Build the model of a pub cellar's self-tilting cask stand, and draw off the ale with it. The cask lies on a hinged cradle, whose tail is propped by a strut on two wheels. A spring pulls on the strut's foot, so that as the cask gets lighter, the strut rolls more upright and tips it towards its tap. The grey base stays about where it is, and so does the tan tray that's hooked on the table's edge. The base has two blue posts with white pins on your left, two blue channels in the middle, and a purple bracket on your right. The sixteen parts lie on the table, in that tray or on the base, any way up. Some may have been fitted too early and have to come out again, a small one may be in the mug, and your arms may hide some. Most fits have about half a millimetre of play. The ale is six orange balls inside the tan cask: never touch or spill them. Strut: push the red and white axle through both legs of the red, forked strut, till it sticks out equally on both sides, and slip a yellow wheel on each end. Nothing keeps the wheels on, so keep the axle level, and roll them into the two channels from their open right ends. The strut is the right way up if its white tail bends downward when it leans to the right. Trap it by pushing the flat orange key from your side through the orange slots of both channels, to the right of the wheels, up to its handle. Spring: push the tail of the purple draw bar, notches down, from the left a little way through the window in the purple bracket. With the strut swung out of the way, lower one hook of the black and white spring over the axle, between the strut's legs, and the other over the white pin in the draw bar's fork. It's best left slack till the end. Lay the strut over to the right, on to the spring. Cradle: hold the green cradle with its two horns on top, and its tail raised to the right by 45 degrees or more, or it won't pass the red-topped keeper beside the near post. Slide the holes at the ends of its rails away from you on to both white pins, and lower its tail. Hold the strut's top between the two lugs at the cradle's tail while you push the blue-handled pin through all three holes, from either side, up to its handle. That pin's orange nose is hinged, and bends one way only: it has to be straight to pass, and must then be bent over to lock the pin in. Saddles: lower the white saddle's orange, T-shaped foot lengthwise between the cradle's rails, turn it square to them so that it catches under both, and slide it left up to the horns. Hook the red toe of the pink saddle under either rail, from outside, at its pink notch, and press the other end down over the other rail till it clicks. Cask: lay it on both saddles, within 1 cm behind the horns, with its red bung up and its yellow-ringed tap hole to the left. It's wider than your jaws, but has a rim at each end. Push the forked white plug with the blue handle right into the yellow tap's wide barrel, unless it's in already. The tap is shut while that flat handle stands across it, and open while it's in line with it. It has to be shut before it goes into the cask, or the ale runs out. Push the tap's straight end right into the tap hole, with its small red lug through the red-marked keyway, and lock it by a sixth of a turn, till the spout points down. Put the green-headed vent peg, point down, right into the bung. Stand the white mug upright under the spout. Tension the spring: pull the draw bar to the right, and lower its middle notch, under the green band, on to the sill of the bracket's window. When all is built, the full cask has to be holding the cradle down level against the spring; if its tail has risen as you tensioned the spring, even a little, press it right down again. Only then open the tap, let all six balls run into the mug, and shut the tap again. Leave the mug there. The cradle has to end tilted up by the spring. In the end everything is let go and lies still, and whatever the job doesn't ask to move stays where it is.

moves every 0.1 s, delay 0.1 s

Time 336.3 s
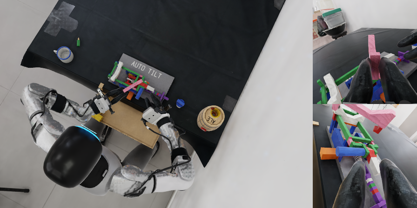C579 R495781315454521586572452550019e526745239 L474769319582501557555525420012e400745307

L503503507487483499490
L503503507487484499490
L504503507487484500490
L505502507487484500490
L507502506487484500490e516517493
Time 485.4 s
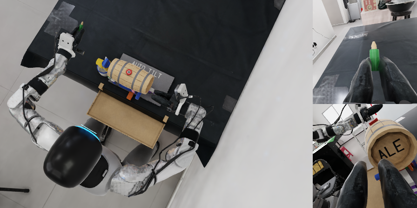C579 R500765313410506543539556574015e523745254 L433757377544506589588516455011e388743298

L515473489520515503491
L515476487519515504491
L516478486518515504491
L516479485518515505491
L516481484518515505491
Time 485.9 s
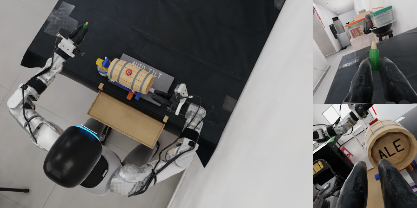C579 R500765313410506543539556574015e523745254 L440746371564486576575535444011e389743298

L516483483518515505491
L516484483518515505491
L516486482518515507491
L515489481517514508491
L515491480517514508491
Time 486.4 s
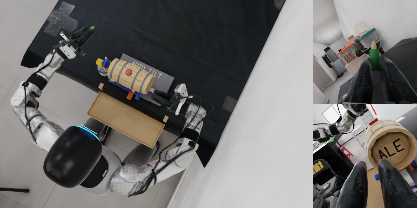C579 R500765313410506543539556574015e523745254 L447738364581474553557558442011e391744301

L515492481517514507491
L510496488511509505491
L509499489509508505491
L508499489509507506491
L509497488511507505491
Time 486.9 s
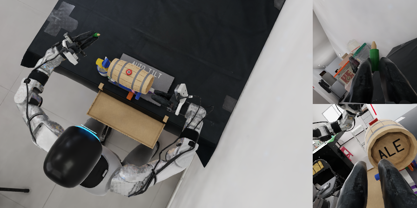C579 R500765313410506543539556574015e523745254 L452735358590473535543573447011e394744303

L506500492507505504491
L505500494505504503491
L504501495504504503491
L505501494504504503491
L504500495504503502491
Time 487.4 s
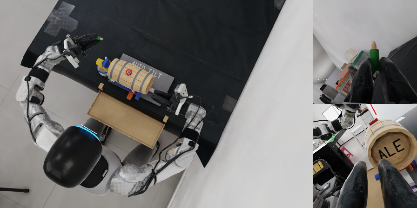C579 R500765313410506543539556574015e523745254 L454734354593475525535581453011e395743305

L504501495504503502491
L504500496504503502491
L504500496504503502491
L503500497502502502491
L502501499
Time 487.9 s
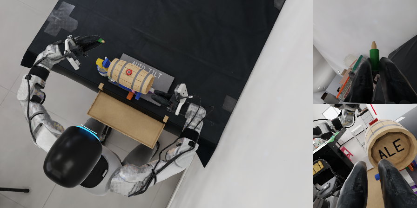C579 R500765313410506543539556574015e523745254 L456733352595477520530585457011e396742306

hold
hold
hold
L505500494506504503491
L510499488512508506491
L513500482517511509491
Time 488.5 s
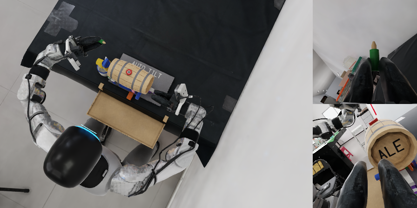C579 R500765313410506543539556574015e523745254 L458732351597479514525589461011e397741307

L513503481517511511491
L512504481517510512490
L512504482518510512491
L511504483519509512491
L511504483519509511490
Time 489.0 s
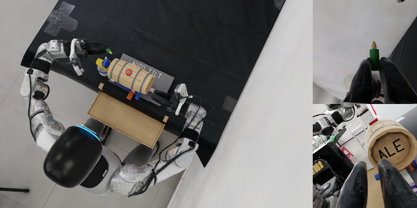C579 R500765313410506543539556574015e523745254 L463733343600495494504599485011e401739310

L510506484518508512491
L511504485519508511491
L510506486519508512491
L510506487520507512491
L510508487519506512491
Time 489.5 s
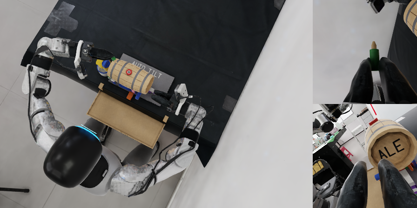C579 R500765313410506543539556574015e523745254 L467735336597517484486598514011e403736312

L510508488520506511491
L510508490520505511491
L509508491520505512491
L509508492520504512491
L508508493520503511491
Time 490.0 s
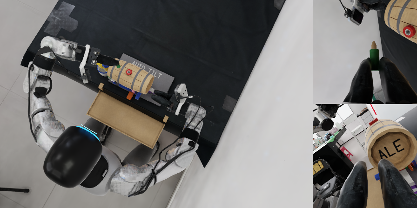C579 R500765313410506543539556574015e523745254 L471739332591539485471585543011e404735313

L507510495520502512491
L507510496521502512491
L507510498521501511491
L507511498521501511491
L507510499521500511491e502494502
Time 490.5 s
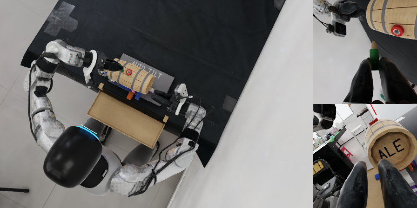C579 R500765313410506543539556574015e523745254 L473744330582558497459561567011e405733314

L507510500521500511491e503494503
L506511502520499511491
L506511503520499511491
L506509503519498509491
L505508503517498508491
